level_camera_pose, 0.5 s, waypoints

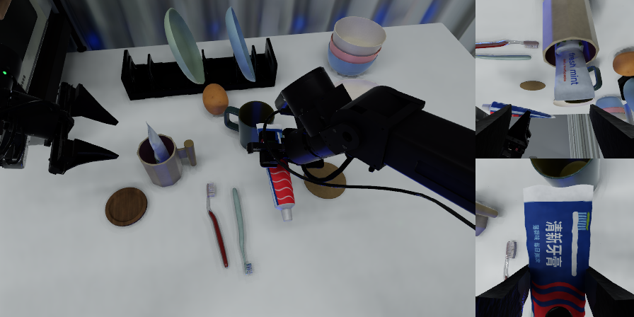R 72 464 304, -34 87 36, 94 30 16, 46. L -219 402 305, 71 69 18, -21 -4 98, 70. Camera 598, 0 84 54, 100 0 0
R518616326466587536594530516046 L445600326571569518479496598070

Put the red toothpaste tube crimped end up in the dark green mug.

R515587340425525561565542563001 L459608302544590495546483587071
